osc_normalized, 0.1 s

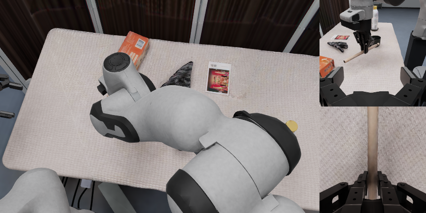R 396 190 90, 0 -1 -100, 82 -57 0, 14. L 305 500 244, 14 -93 -34, -99 -15 1, 85. Camera -3 -6 1059, 42 9 -90, 21 -98 0

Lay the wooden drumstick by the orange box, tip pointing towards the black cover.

[0.033, 0.053, -0.005, -0.001, -0.002, 0.102, 1.00, 0.000, 0.000, 0.000, 0.000, 0.000, 0.000, -1.00]
